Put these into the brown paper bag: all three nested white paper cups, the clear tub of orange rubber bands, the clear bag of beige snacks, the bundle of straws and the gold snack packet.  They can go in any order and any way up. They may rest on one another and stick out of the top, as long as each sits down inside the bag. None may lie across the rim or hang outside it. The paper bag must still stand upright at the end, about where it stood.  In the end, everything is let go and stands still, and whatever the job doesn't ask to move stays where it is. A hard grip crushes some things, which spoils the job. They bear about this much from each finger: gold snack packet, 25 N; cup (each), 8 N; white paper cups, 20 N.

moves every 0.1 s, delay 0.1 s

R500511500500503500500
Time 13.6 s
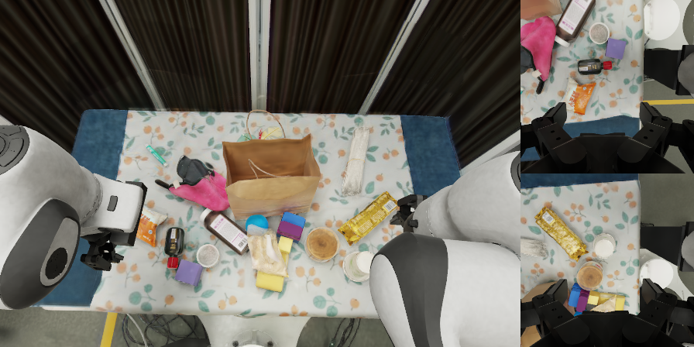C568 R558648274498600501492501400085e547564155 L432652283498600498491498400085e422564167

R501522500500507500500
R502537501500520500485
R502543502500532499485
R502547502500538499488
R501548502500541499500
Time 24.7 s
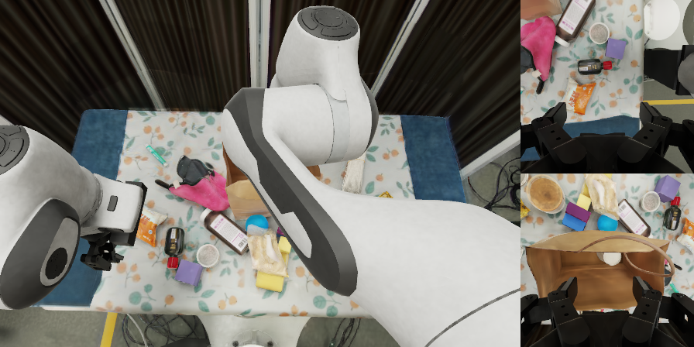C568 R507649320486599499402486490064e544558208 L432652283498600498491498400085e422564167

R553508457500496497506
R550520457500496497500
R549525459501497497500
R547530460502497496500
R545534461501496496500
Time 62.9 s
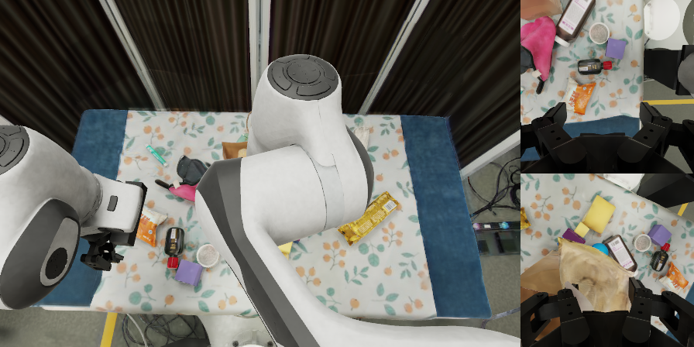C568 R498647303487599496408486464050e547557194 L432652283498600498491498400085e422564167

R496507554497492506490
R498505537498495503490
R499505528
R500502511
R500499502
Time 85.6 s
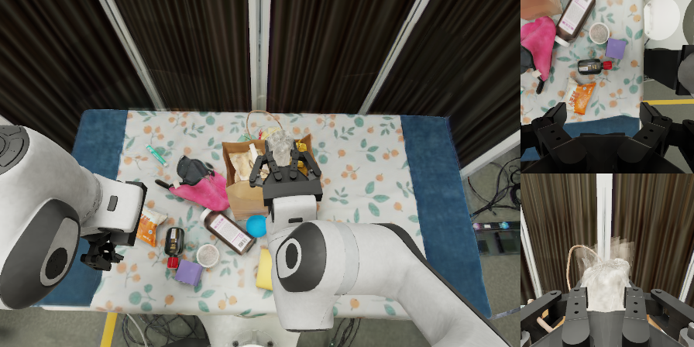C568 R506643326492517598600500508031e551556190 L432652283498600498491498400085e422564167

R502528499
R501522500
R500510500500500500523
R500503500500500500523
R500499500500500500523
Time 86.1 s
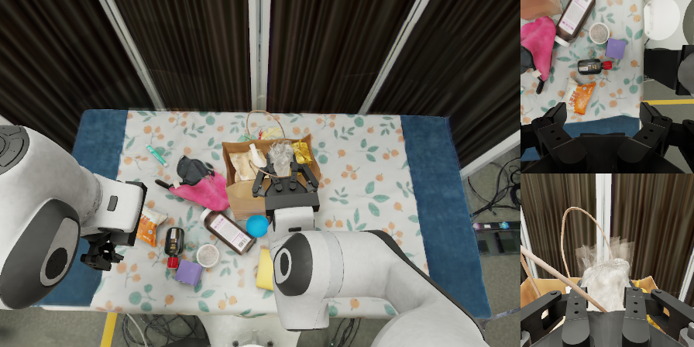C568 R507654326492517598600500508036e547556198 L432652283498600498491498400085e422564167

R500500500500500500514
R500501500500500500505
hold
hold
R501493492
R502486485
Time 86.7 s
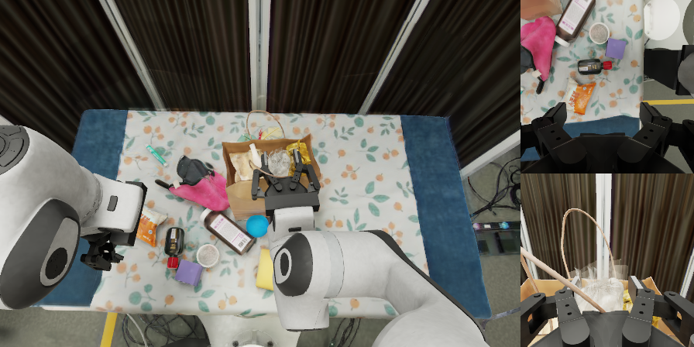C568 R507654325492517598600500508054e548557195 L432652283498600498491498400085e422564167

R503473472500500500531
R504466465500500500531
R504465464500500500528
R505468466500500500519
R504478476500500500510
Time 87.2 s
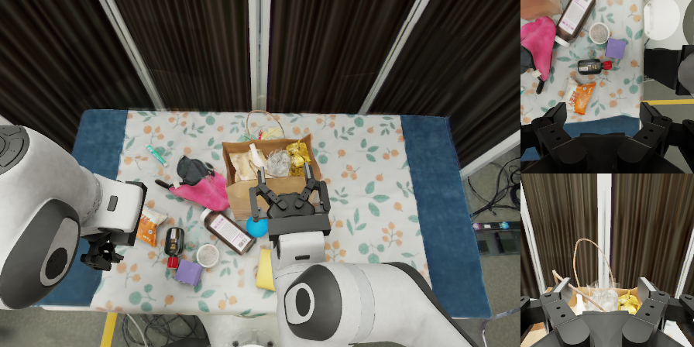C568 R508639311492517598600500508079e557558174 L432652283498600498491498400085e422564167

R503485483
R501495493
R501499498
hold
hold
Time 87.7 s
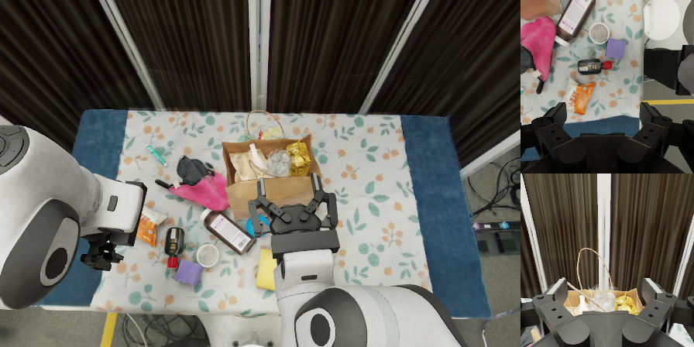C568 R509634305492516598600500508085e561562163 L432652283498600498491498400085e422564167

hold
hold
hold
hold
hold
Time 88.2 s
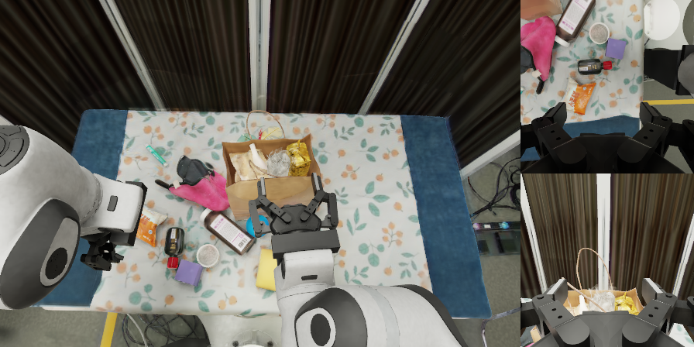C568 R509634305492517598600500508085e561562163 L432652283498600498491498400085e422564167

hold
hold
hold
hold
hold
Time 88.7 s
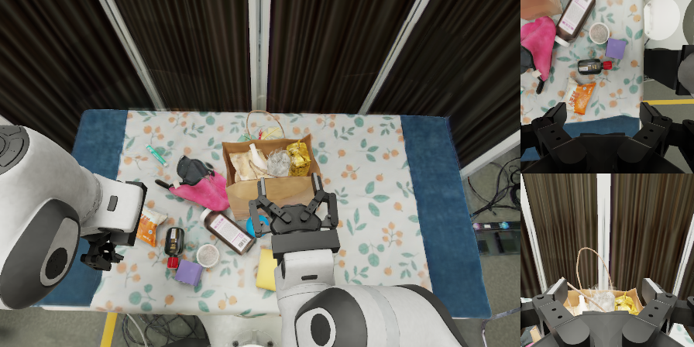C568 R509634305492517598600500508085e561562163 L432652283498600498491498400085e422564167

done
